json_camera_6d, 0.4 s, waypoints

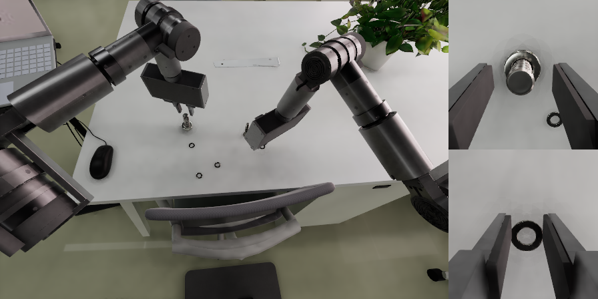R 113 -19 611, -15 40 90, 82 -46 34, 18. L -119 -120 628, 1 35 94, 97 24 -10, 32. Camera 560, 5 -53 -85
{"right": {"position": [0.113, -0.019, 0.611], "rotation": [-0.556, -0.790, 0.258, 0.818, -0.465, 0.339], "gripper": 0.018}, "left": {"position": [-0.119, -0.120, 0.628], "rotation": [0.260, -0.905, 0.336, 0.966, 0.240, -0.102], "gripper": 0.032}}

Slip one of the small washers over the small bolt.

{"right": {"position": [0.085, -0.092, 0.624], "rotation": [-0.609, -0.766, 0.208, 0.773, -0.512, 0.375], "gripper": 0.015}, "left": {"position": [-0.119, -0.120, 0.628], "rotation": [0.261, -0.905, 0.335, 0.965, 0.240, -0.102], "gripper": 0.032}}
